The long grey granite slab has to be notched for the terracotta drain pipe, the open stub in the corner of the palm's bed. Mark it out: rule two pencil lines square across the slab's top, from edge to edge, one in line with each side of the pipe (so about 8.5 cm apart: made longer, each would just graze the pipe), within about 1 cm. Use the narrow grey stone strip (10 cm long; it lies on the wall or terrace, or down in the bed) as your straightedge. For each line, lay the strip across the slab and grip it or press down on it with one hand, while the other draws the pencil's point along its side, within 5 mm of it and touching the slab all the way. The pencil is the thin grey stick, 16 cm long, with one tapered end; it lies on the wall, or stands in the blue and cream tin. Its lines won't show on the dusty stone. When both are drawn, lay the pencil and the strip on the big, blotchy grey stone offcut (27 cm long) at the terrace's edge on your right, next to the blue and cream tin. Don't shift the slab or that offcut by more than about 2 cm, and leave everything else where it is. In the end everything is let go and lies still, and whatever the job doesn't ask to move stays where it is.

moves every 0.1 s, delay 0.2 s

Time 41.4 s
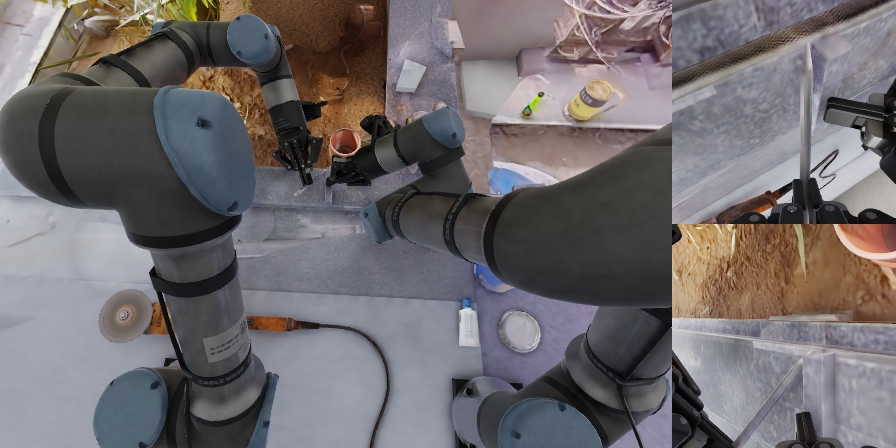C569 R488681344429570503570571497000 L477672338527554421586450496006

L498495501
L497494501
R500498499 L495490501
R500494499 L493487501
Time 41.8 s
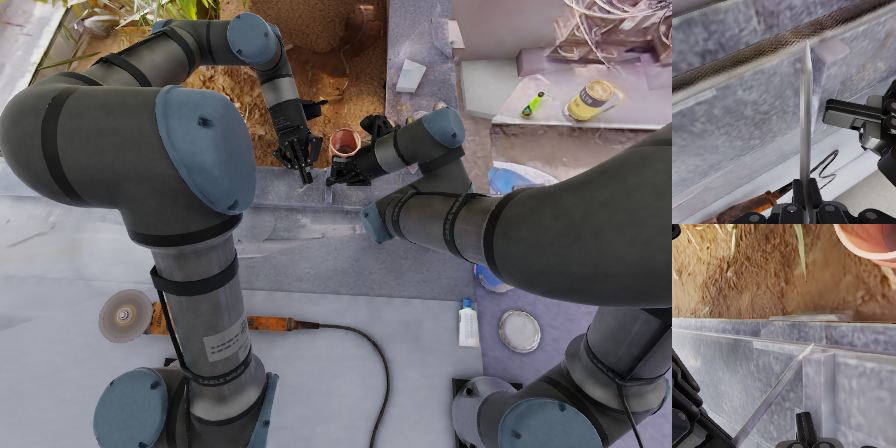C569 R488681344429570503570571497000 L477671338527554421586450496006

R500488499 L492485501
R500483500 L491484501
R500485500 L493487501
R500488501 L495491501
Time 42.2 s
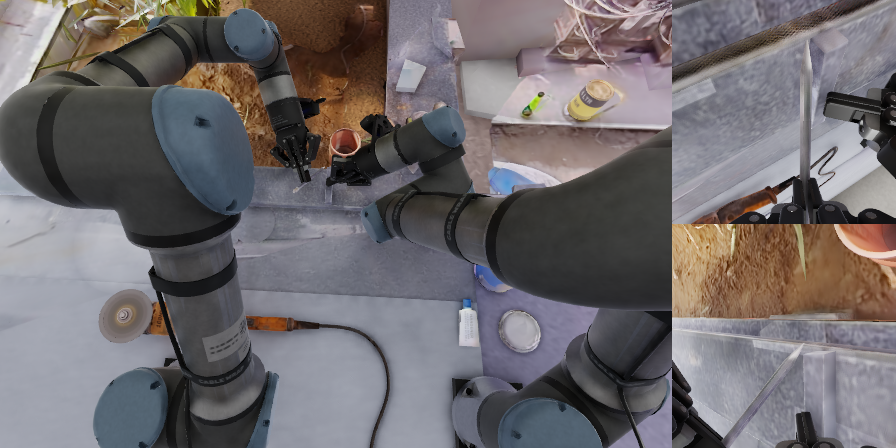C569 R488680344429571503571571496000 L476669338527554421586450496006

R500493500 L497494501
R500496500 L498495501
R500497500 L499496501
R499498500 L499497501
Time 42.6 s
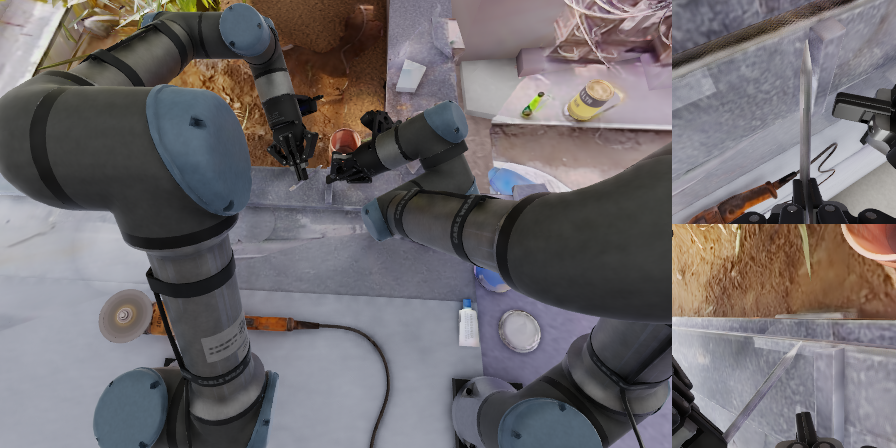C569 R488677344429571503571571496000 L475667338527554421586450496006

L499497501
L499498501
hold
hold
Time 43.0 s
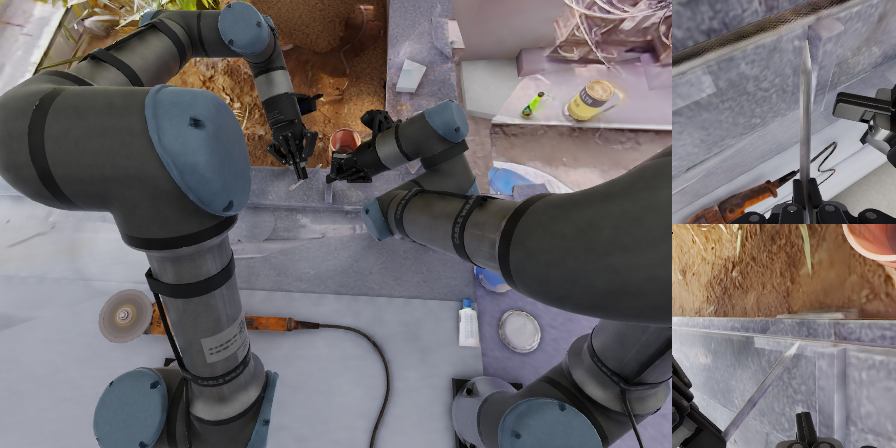C569 R488677344429571503571571496000 L475667338527554421586450496006

hold
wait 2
R500500500500500500536 L495499499499501500494
R501500500500500500536 L490498498497501500494
R501502501503501492536 L486496497496502500494
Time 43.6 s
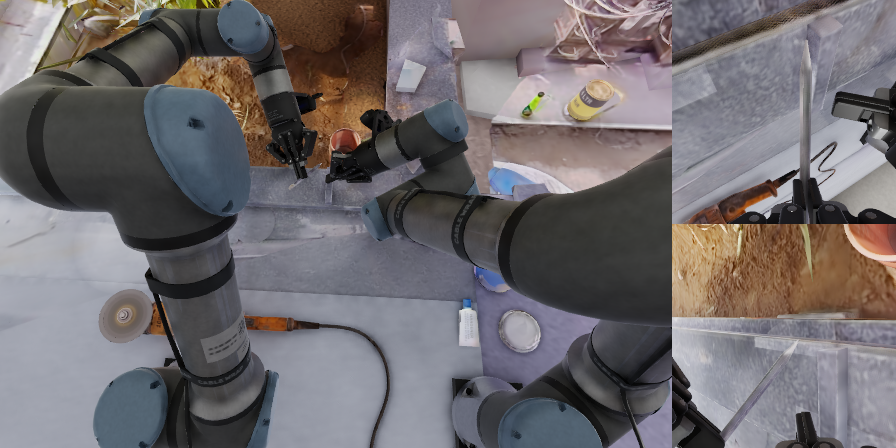C569 R488677344429571503571571496000 L474666338527555421586450496006

R501503501506503485536 L483496497496502500494
R501504501509504478528 L481496497495503500494
R502505500511505473513 L480496497495503500494
R502505500512505470500 L480495496495503500494
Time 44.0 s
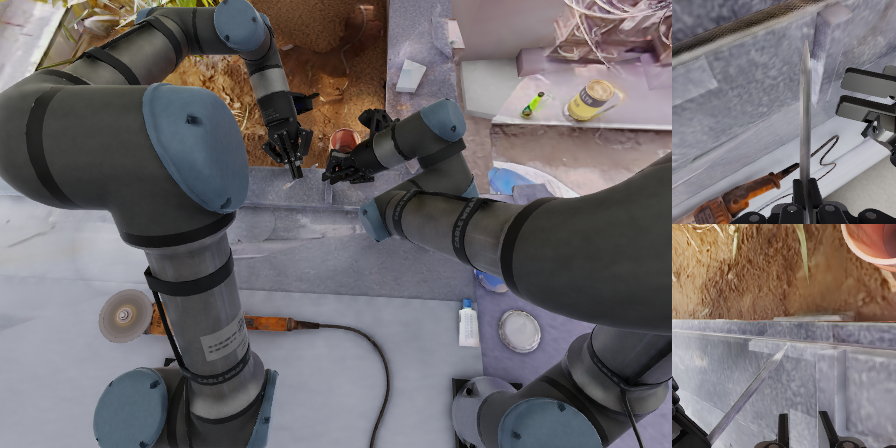C569 R488677344433574505574567497030 L471665338526553419586450496006

R503504501513505469500 L480495496495503500494
R503503501513505469500 L480495496495502500494
R503503501512505471500 L481496497496502500494
R502501501510504476500 L485497497496502500494
